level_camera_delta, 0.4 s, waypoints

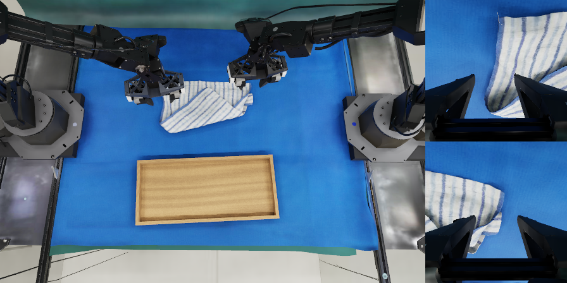R 118 746 398, -4 100 1, 98 4 17, 51. L -139 755 350, 2 100 0, 99 -2 15, 47. Camera 790, 1 96 29, 100 -1 0

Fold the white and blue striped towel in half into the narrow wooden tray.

R507524498499500497499 L494517500500499501501
